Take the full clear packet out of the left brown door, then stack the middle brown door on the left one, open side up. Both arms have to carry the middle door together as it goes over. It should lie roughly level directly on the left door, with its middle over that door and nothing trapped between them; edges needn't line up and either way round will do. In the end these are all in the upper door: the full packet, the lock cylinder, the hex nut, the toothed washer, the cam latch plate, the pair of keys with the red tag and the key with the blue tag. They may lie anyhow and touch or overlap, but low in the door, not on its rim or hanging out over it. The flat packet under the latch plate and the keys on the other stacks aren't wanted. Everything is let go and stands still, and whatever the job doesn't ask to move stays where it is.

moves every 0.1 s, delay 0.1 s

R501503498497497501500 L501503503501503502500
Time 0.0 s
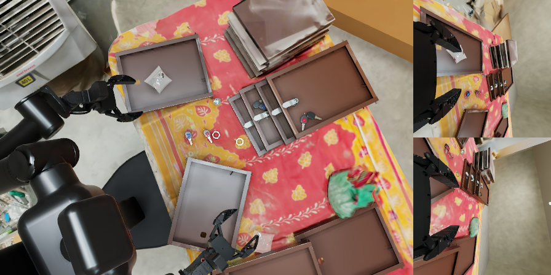C585 R537769205574527562563502423106e421745115 L444772310578559520524501403105e334730242

R502505496494495502500 L502507505501506504500
R506508491487490502489e538495469 L504514512502513509500e492492557
R508512489482485503489e553494463 L506519517504518513500e495487577
R513515484476482503481 L507524522505523516500
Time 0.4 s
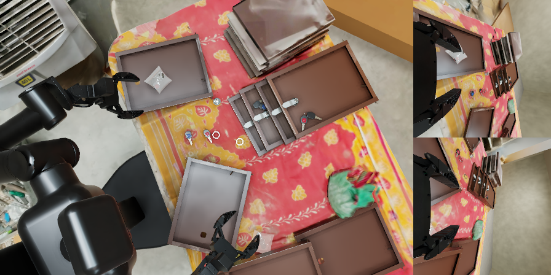C585 R537774203565539565572496430103e430744108 L445776313575565511510505401105e333728256

R513515484475480504485 L508527523505525517500
R515514483475480504481 L508528524505526518500
R515516482475480504486 L508528523505526518500
R515517482475480504482 L508529525505526518500
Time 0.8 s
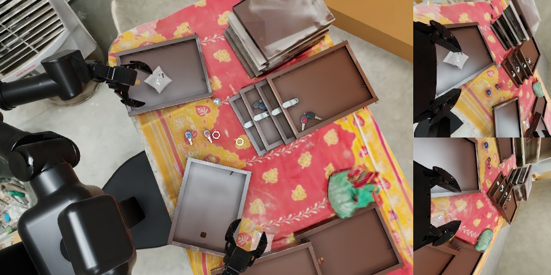C585 R541783196542566562589483458082e459738097 L448786322557582491472509404105e339718291

R514518483475480505487 L507530524505525518500
R512520483474479506482 L506527523504523517500
R513520482474479505487 L505524520504521516500
R512518483477482504481 L502517516503515512500
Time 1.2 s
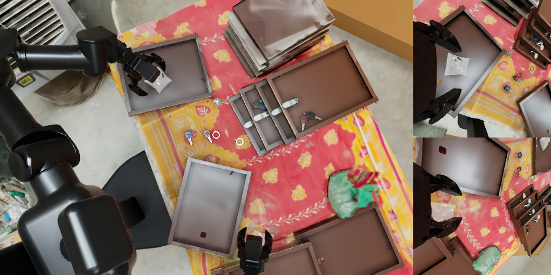C585 R544791190519588543598482493063e489722096 L451797330531593481439504421105e357705315

R510511487484489503486 L499509508502507505500
R509513488483487504491 L499507505501504503500
R510516487480483505488 L499505502500503503500
R508518489479483505491 L500501502
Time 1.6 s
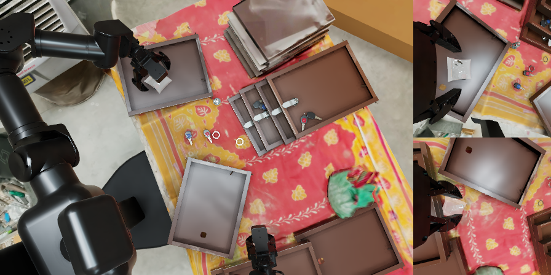C585 R548797183507598519598490518047e504716103 L452801334520596481430501429105e368697323

R506513493485488504490
R503509496491492503494
R503503498496497501500
hold
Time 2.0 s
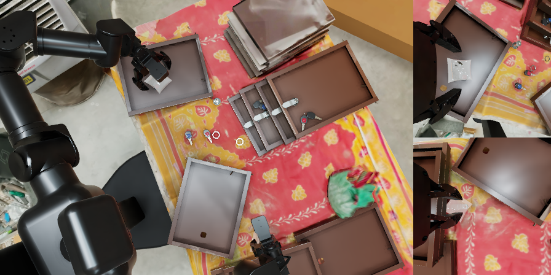C585 R550802179500600501594500534038e510718111 L452801334519596481429500429105e370696323

hold
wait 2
R500502500 L500503500
R500504500 L500506500
R500508501 L500510501
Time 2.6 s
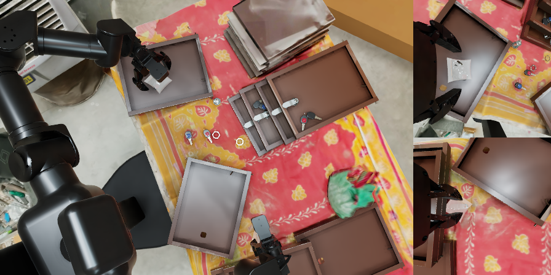C585 R551802179500600500594500534037e511719112 L452802334519596480429500429105e371696324

R500511502 L500513501
R499510501 L499512501
R499507501 L499509500
R500504500500499500463 L500504500500499500460
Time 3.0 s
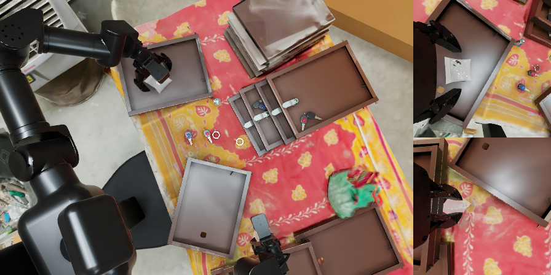C585 R551805180500600500594500534037e511720113 L452806334519596480429500429105e374694325

R500502500500499500463 L500501501500500499460
R500501500499500500472 L500500501501500499460
R500501500499500500483 L500500501501500500460
R499501500500500500483 L501500500500500500460
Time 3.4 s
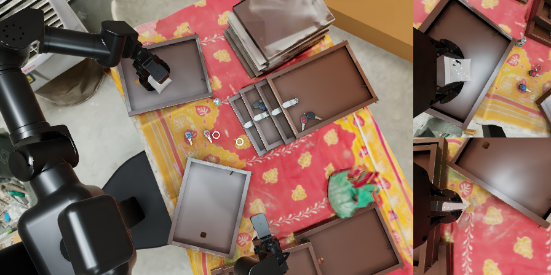C585 R551806180500600500594500535018e511721113 L452807334520596481430500429068e374694325

R499501500500500500483 L501500500500500500460
L500500501500500500460
L500500501500500500460
hold
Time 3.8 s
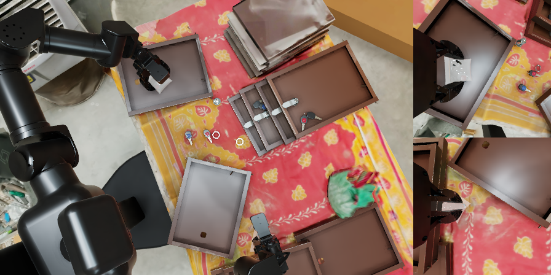C585 R551806180500600500594500535018e511720113 L452807334520596480430500429067e374694325

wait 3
R497495501500498500490 L500496498500499500490
R495490503500496500490 L501493496
R488481508501491499490 L505487491500498499490
R483474513501488499490 L507483488500497499490
R469476521500486499490 L509480481500496499490
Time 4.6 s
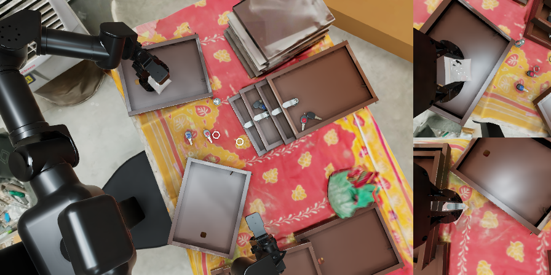C585 R546802182499600500591501542018e511719112 L452804332519596481432499427067e372695324

R460481528501484499490 L511479477500496499490
R447492534501483500490 L514482468500496499490
R445498535501483500490 L516486463500495499490
R449507532501483501490 L516491456500496499490
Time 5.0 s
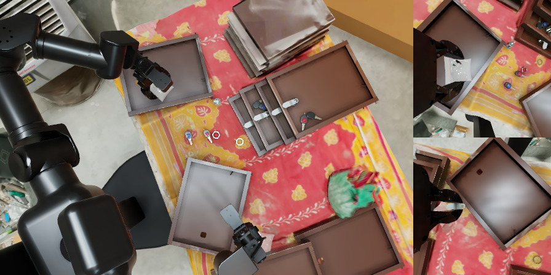C585 R529796192501600499579500561018e512721115 L456798322521596483438499422067e371695324

R460512526501483501490 L516494454501496499490
R474518516500485500490 L515497450500497500490
R484521510500486500490 L515498450500497500490
R494518504500491500490e502500503 L515499451500496500490
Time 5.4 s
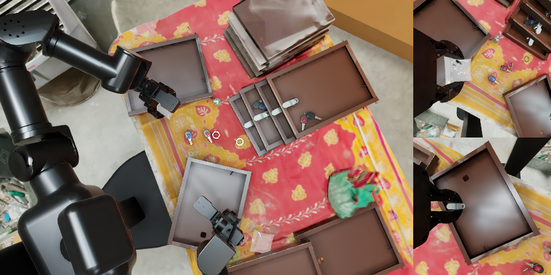C585 R515802202500600500563500577018e513727121 L462796303523596485444501417067e383689327

R497512502500494500490e503498502 L514500450500496501490
R502504501500497499490 L516500449500496500490
R503501500 L516500449499496500490
R504498501500500499517 L514500449499496500490
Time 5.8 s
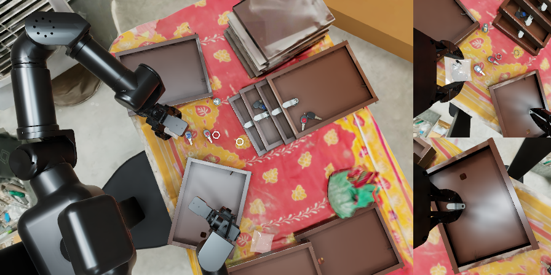C585 R512806202499600500557501582018e513727122 L468796284524596487451501413067e401686328

R504498501500500499517 L515500450500496500490
R502493500503498502515 L515500449499496500490
R501489499505496504507 L515500449499496500490
R498483487509492508500 L515500450500495500490
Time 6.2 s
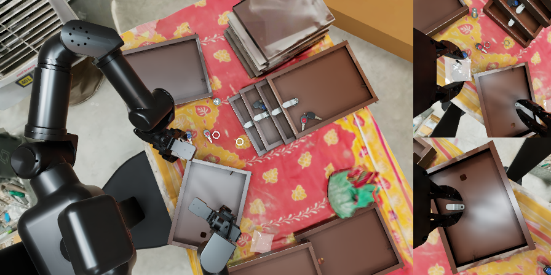C585 R512805202496600501555501583033e512724119 L475796264525596489458501409067e420687325

R490481477513488512500 L515499449499495500490
R488485459515487513507 L515499449499496500490
R492491468509491508507 L510500469
R490496460507492509505 L510500469499498500490
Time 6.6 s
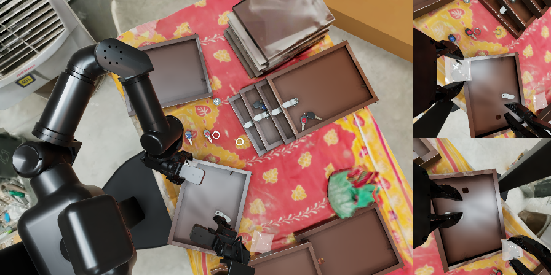C585 R506800192478596516540494591036e506709103 L480796245525596490464500407067e438692318

R489496475508493508500 L507500481
R490499459507493509505 L509499468499497499490
R478497455512488513505 L513500461500495500490
R485500455508491510505 L514500450499496500490
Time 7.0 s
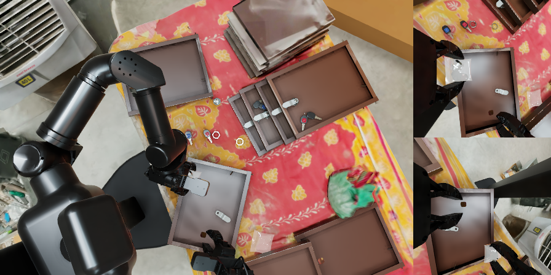C585 R498798180461589525528486595041e501698095 L484796234526596492469500405067e447695311

R492501470505495506500 L515501453500495499490
R497500488503498503500 L511505461500494500490
R501501495 L509509468499495500490
R502499500 L507513480499495500490e505529485
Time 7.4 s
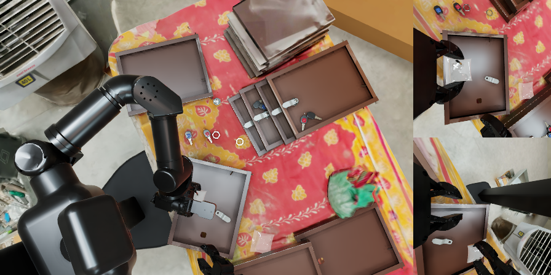C585 R494798169452583527523482596044e498694093 L489797217527596494476500403067e458703298

R501499501 L504516486500495500490e499531490
R502499501 L501516492500495501490
R502499501 L500514494499496500490
L501511498
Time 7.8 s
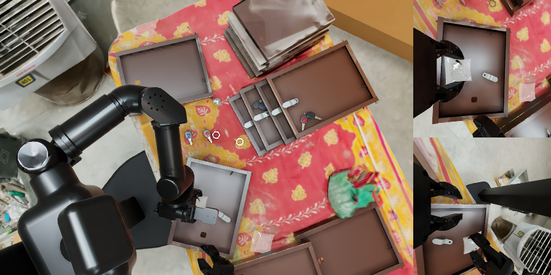C585 R494798169452583528523482596044e498694093 L491803212527596495482500402067e459712294

L498510499500499500490
L500505500e495512500
Le495510501
hold
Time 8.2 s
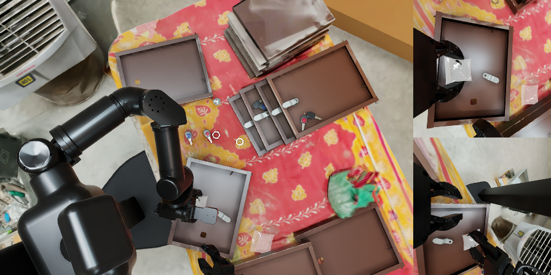C585 R495798169452583528523481596044e498694094 L491807212527596496484500401067e458716293

hold
hold
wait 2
L500499500500499500525
L500498500500500500525
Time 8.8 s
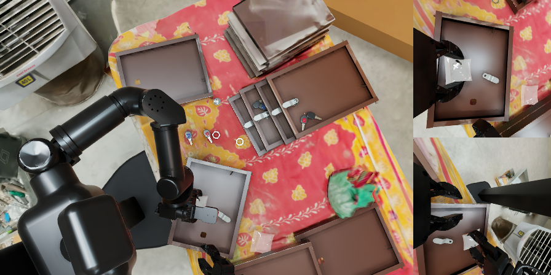C585 R495798169452583528523481595044e498694094 L491806212528596496484500401067e457716293

L499495499500499501523
L499493500500499502511
L500485500500497503500
L500480501500496504500e500496502
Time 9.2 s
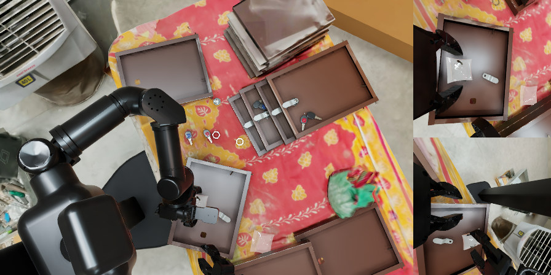C585 R495798169452583528523481595044e498694094 L491804212526597496486500401091e458715294

L505479511500496504500e497491508
L507481521500495505500
L513487541500494505487
L517493556500494504487
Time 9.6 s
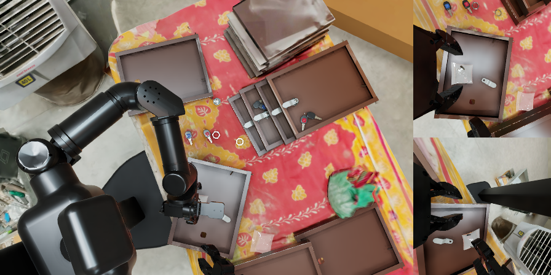C585 R495798169452583528523481595044e498694093 L492797218519598497492499400091e456711298

L520498568501494505478
L520498570501494505485
L522498573501494505480
L520500573501494505486
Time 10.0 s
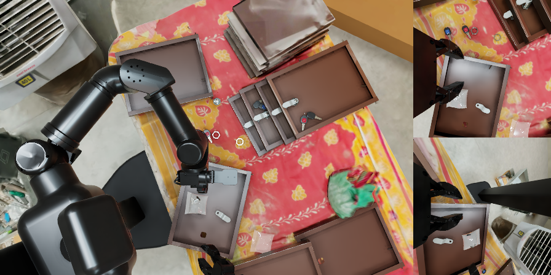C585 R495798169452583528523481595044e498694093 L499796244511599498499498400069e449704308

L519503570501493505483
L517506566501493505488
L514514553501494505490e505495497
L511520544502495505494e510500492
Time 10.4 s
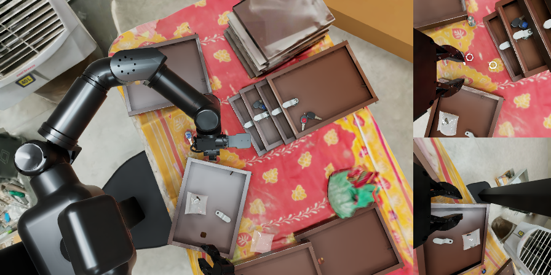C585 R495798169452583528523481595044e498694093 L506798270504600499507498400051e446699312

L505519526501497504500
L503515515501497502500
L500509505
L499504501
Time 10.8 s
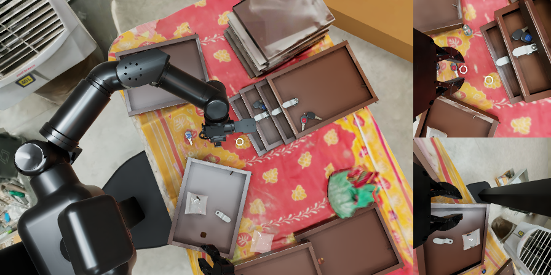C585 R495798169452583528523481595044e498694093 L508804280500600500511500401047e448700309

hold
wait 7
L500502501
L500504501
L500505500
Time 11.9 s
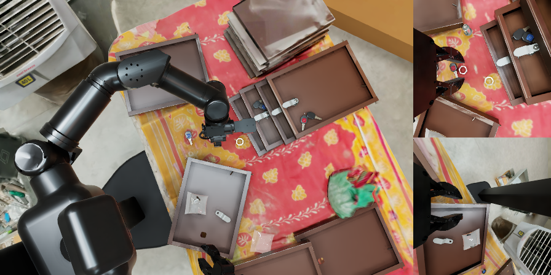C585 R495798169452583528523481595044e498694093 L508805280500600500511500401047e449701309

L500504499
L500504500
L500504500
L500505500
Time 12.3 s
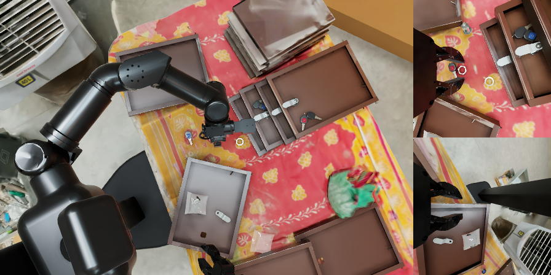C585 R495798169452583528523481595044e498694093 L508806280500600500511500401047e449702308

L501503500
L501503500
L501503500
L500503499
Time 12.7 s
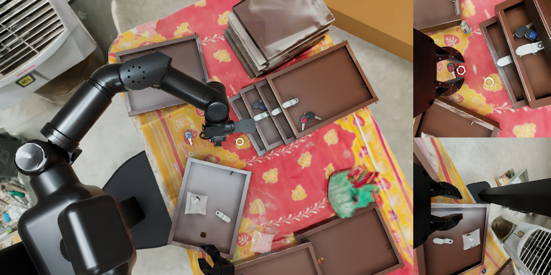C585 R495798169452583528523481595044e498694093 L508808280500600500511500401047e449702308

L500503500
L500503500
L500500500
hold
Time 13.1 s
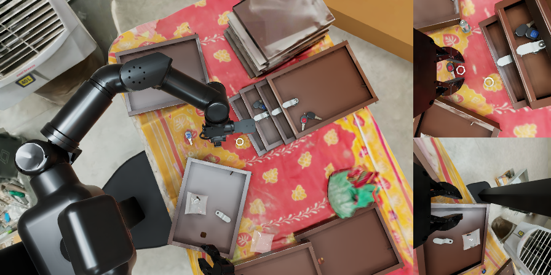C585 R495798169452583528523481595044e498694093 L508808280500600500511500401047e449703308

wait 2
L500500500500500500460
L500500500500500500460
L499498500500500500462
L499498500500500500471
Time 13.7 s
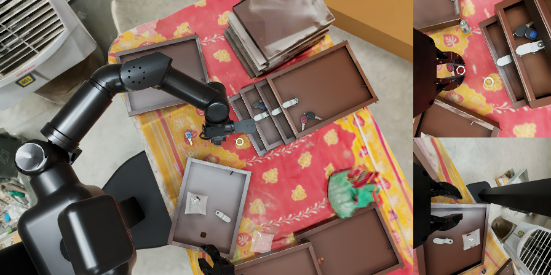C585 R495798169452583528523481595044e498694093 L508808280500600500511500401029e449703308

L500499500500500500471
L501499501500500500471
hold
hold
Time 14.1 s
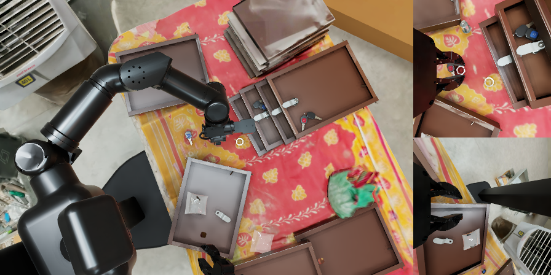C585 R495798169452583528523481595044e498694093 L508808280500600501511501401029e449702308

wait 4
L500495497500498500490
L500490494
L500482484500495500490
L501475475500492499490
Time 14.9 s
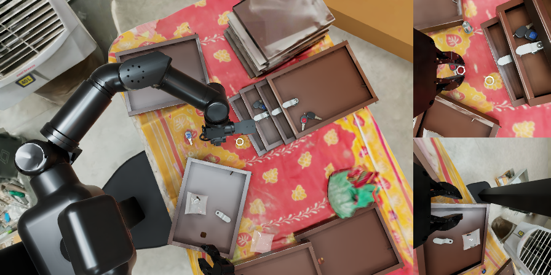C585 R495798169452583528523481595044e498694093 L508805278499600501514501401029e449701308

L500478459499491499490
L500484448499490500490
L498493436499491500490
L497498430499491500490
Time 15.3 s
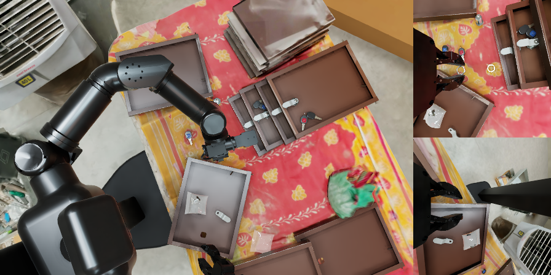C585 R495798169452583528523481595044e498694093 L509797262500600501529501404029e450701307

L495506437499491500490
L497510446499490500490
L497517463499490501490e507527483
L497520474499492501490e502528486
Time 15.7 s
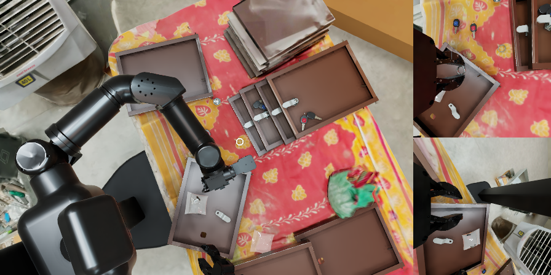C585 R495798169452583528523481595044e498694093 L508800239501600501542500409029e456706300

L498518487499494501490
L498512492499496500490
L501505497
L499502498
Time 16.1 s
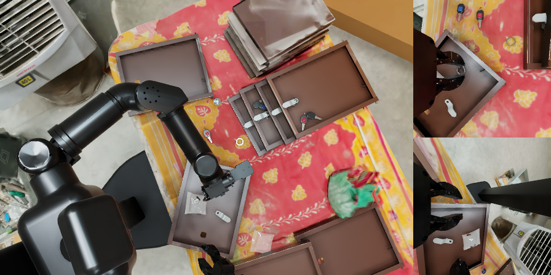C585 R495798169452583528523481595044e498694093 L508806234500600500549500413029e457713296

hold
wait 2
L500500500500500500515
L500499500500500500515
L500494501500499500513
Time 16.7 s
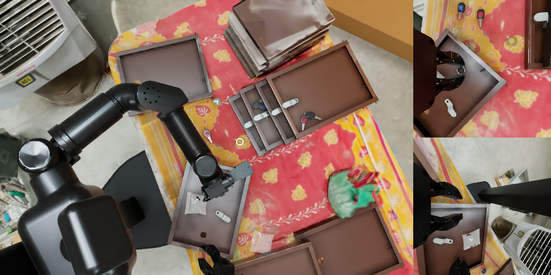C585 R495798169452583528523481595044e498694093 L508806233500600500549500413033e456714296

L501489502500497500506
L509485513500494500500
L515483523500492500500
L526487542501490500500
